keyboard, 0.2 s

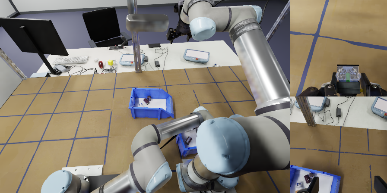R 172 369 714, -3 87 50, 99 -5 15, 87. L 577 846 373, 52 84 13, 24 -1 -97, 39. Camera 915, -3 75 66, 100 3 0

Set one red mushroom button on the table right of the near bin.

L> a1 f8 x39
